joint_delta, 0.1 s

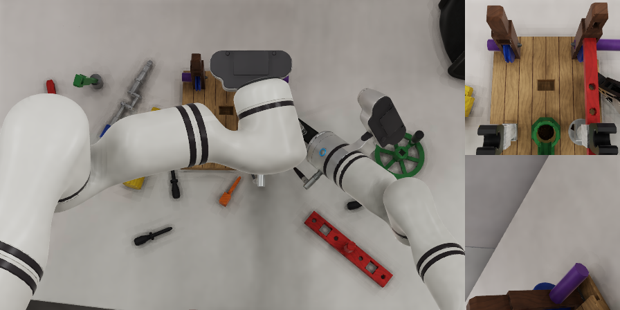R joints 32 121 -112 -40 -74 -19 171, 473 -9 26, 59 59 -55, -27 -50 -82, 0. L joints -84 -110 142 54 113 74 -255, 373 4 91, 17 2 -99, 8 -100 -1, 16. Camera 105 10 1018, 27 3 -96, 10 -99 0

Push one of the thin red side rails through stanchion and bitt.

R501498492503495503508500 L498495496478495495517495
